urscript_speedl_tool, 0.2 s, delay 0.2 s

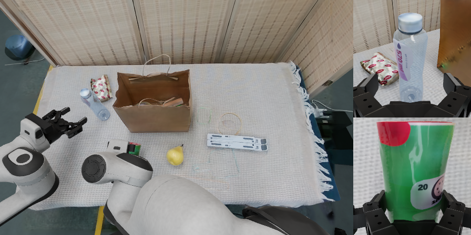R -195 814 146, 4 98 20, 99 -1 -12, 65. L -411 724 334, 45 43 79, 87 0 -49, 85. Camera 903, 0 91 40, 100 0 0

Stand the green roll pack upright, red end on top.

speedl(in_tool([-0.011, 0.022, -0.046, 0.09, 0.66, -0.22]), a=5) # right
rq_move(180) # right
speedl(in_tool([0.000, 0.000, 0.000, 0.00, 0.00, 0.00]), a=5) # left
rq_move(0) # left
